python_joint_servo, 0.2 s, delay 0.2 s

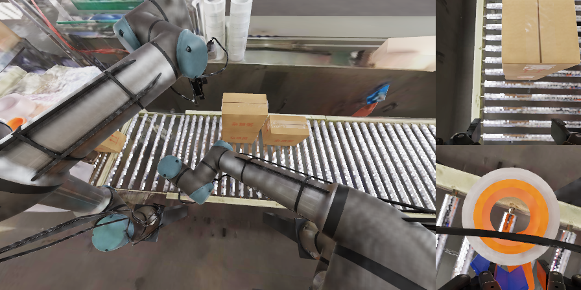R joints 148 -57 90 -122 -90 42, 229 204 39, 0 -1 -100, -29 96 -1, 54. L joints 55 -73 71 -94 -98 -125, 584 138 325, 0 -16 -99, -100 0 0, 88. Camera 148 27 740, 39 6 -92, 8 -100 -4
right.servo_j([2.591, -0.999, 1.573, -2.136, -1.576, 0.728])
right.gripper.move(0.054)
left.servo_j([0.962, -1.270, 1.243, -1.639, -1.704, -2.189])
left.gripper.move(0.088)

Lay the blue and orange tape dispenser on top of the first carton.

right.servo_j([2.591, -1.044, 1.534, -2.060, -1.575, 0.728])
right.gripper.move(0.013)
